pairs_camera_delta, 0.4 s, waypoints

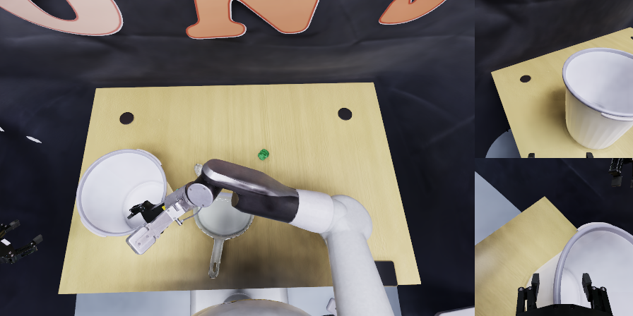R -252 174 711, -75 45 49, -58 -80 -16, 59. L -529 187 674, 40 -47 79, 88 45 -17, 69. Camera 982, 0 -35 -94

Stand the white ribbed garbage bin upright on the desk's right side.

R: position x=-5 y=+1 z=+5 rotation rx=+0.4 ry=+0.1 rz=-0.1 grip=-1
